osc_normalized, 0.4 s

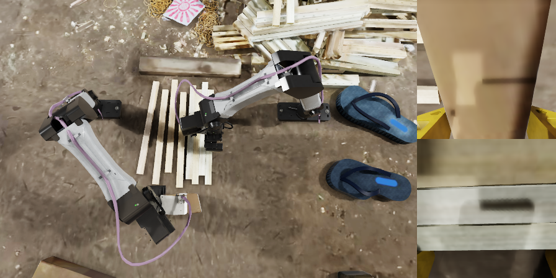R -89 -63 13, -1 -9 -100, 100 -2 -1, 94. L -347 122 87, -5 -4 -100, -100 -3 5, 57. Camera -307 -29 873, 22 -1 -97, 1 -100 1

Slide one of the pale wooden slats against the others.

[0.001, 0.140, -0.002, -0.003, -0.008, -0.004, -1.00, 0.030, -0.008, -0.183, 0.005, -0.004, -0.056, 0.63]
